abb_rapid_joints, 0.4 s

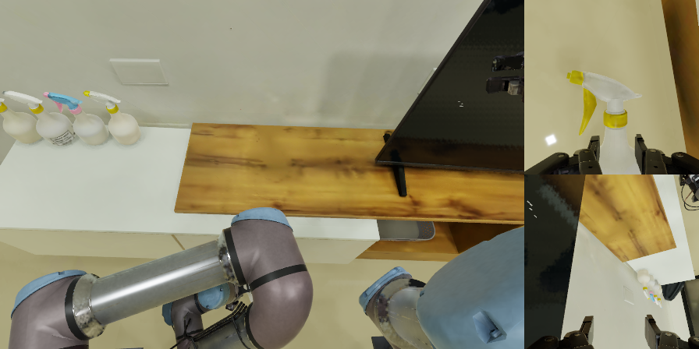R joints 31 -106 93 -42 -38 -131, 425 -384 907, 50 72 -49, -82 57 0, 55. L joints 15 -5 132 -232 -82 37, 257 54 92, 20 -22 -96, 91 -32 26, 40. Camera 74 9 1187, 53 -4 -85, -4 -100 2
T_ROB_R: MoveAbsJ [31.2,-106.4,93.1,-41.5,-37.6,-131.2], vmax, fine, tool0;
T_ROB_R: g_MoveTo 55.4;
T_ROB_L: MoveAbsJ [15.4,-5.0,131.8,-232.2,-82.0,37.5], vmax, fine, tool0;
T_ROB_L: g_MoveTo 39.9;

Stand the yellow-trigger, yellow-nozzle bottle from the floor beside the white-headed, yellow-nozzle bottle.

T_ROB_R: g_MoveTo 55.3;
T_ROB_L: MoveAbsJ [16.3,-2.7,128.4,-231.0,-82.4,38.2], vmax, fine, tool0;
